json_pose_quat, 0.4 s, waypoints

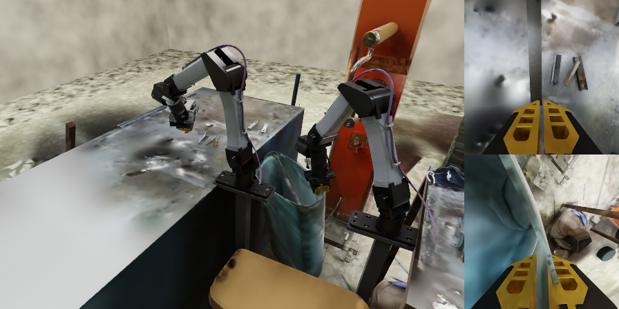R 192 -3 687, 7 -17 -98, 52 -84 18, 11. L 135 555 853, 49 9 -87, 27 -96 6, 2. Camera -755 -122 1413, 75 40 -53, 47 -88 0
{"right": {"position": [0.192, -0.003, 0.687], "rotation": [0.090, 0.958, 0.271, 0.013], "gripper": 0.011}, "left": {"position": [0.135, 0.555, 0.853], "rotation": [0.009, -0.956, -0.140, -0.257], "gripper": 0.002}}

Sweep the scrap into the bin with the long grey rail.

{"right": {"position": [0.194, 0.001, 0.688], "rotation": [0.081, 0.959, 0.270, 0.020], "gripper": 0.000}, "left": {"position": [0.143, 0.567, 0.861], "rotation": [0.033, -0.950, -0.137, -0.278], "gripper": 0.000}}
